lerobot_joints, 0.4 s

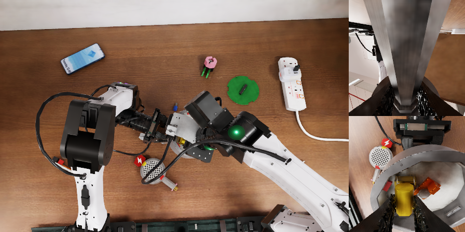R joints 40 82 71 -58 -10 -26, 228 -15 187, 17 38 -91, 93 -37 2, 21. L joints -14 130 79 -79 78 -49, 273 16 103, -36 -92 -16, 93 -37 0, 30. Camera 33 24 906, 35 0 -94, -4 -100 -1
{"right_j1.pos": 40.4, "right_j2.pos": 81.6, "right_j3.pos": 71.1, "right_j4.pos": -58.0, "right_j5.pos": -10.1, "right_j6.pos": -26.3, "right_grip.pos": 23, "left_j1.pos": -13.7, "left_j2.pos": 130.3, "left_j3.pos": 78.9, "left_j4.pos": -78.6, "left_j5.pos": 77.6, "left_j6.pos": -49.3, "left_grip.pos": 32}

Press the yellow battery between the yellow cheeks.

{"right_j1.pos": 39.8, "right_j2.pos": 79.6, "right_j3.pos": 65.6, "right_j4.pos": -51.5, "right_j5.pos": -12.5, "right_j6.pos": -26.0, "right_grip.pos": 9, "left_j1.pos": -14.3, "left_j2.pos": 129.7, "left_j3.pos": 78.1, "left_j4.pos": -77.1, "left_j5.pos": 77.7, "left_j6.pos": -50.6, "left_grip.pos": 17}
